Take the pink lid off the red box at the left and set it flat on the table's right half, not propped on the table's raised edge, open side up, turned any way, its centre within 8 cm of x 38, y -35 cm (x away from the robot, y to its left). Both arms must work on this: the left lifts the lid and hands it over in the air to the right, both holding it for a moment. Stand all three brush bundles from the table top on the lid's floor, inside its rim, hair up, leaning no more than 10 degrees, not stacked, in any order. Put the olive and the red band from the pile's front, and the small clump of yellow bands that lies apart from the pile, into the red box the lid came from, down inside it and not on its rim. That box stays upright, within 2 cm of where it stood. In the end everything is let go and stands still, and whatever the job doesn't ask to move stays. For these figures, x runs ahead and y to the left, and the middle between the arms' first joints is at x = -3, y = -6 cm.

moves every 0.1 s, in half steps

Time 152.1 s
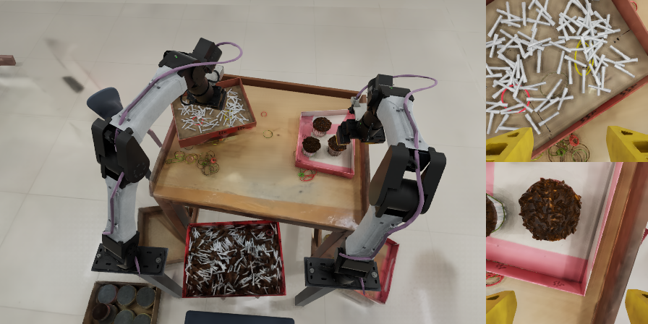C558 R590689383499598519600500502072 L478673408515591539596496472047

L499514502
L501504504
hold
L499498504
L501498504
L501498504
L501498504
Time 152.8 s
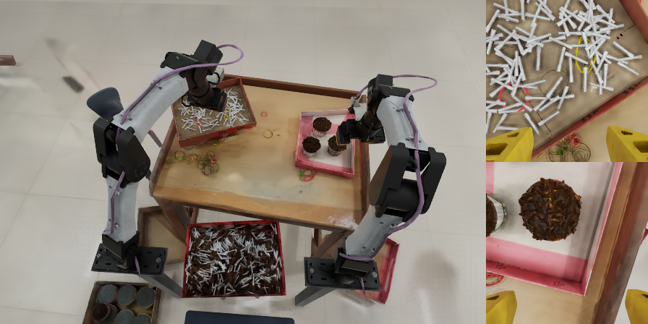C558 R590689383499598519600500502072 L478674408515591538596496472047

hold
hold
hold
hold
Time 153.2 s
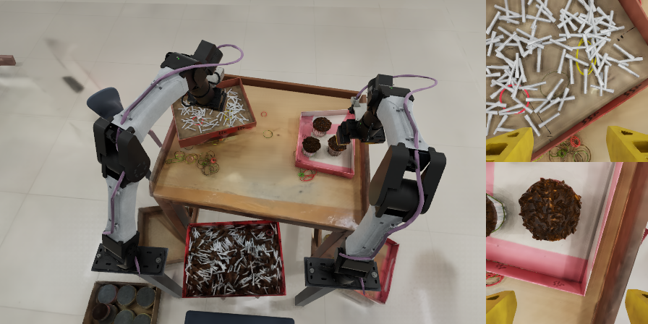C558 R590689383499598519600500502072 L478674409515591538596496472047

hold
hold
hold
hold
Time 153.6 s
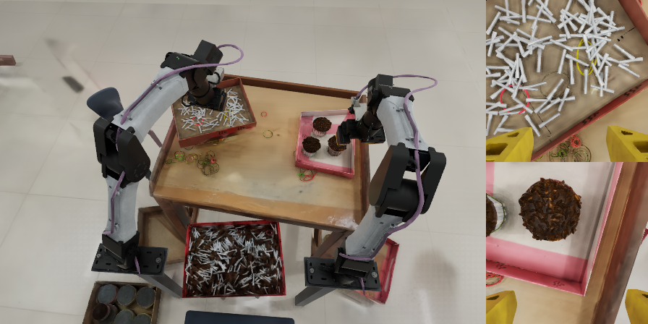C558 R590689383499598519600500502072 L478674409515591538596496472047

hold
hold
hold
hold
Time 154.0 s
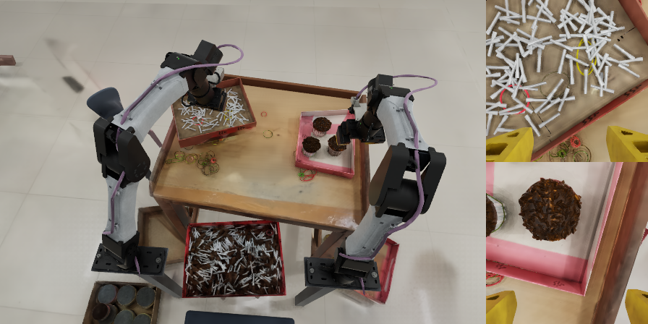C558 R590689383499598519600500502072 L478674409515591538596496472047

hold
hold
hold
hold
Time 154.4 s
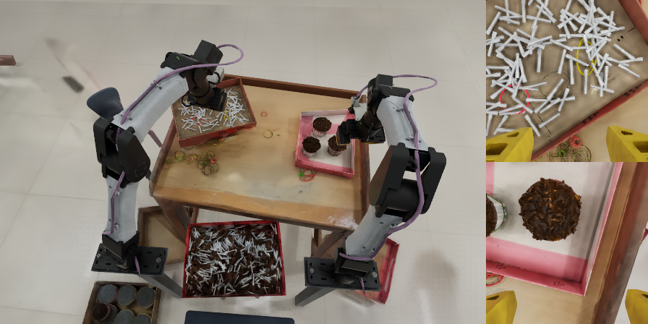C558 R590689383499598519600500502072 L478674409515591538596496472047

done
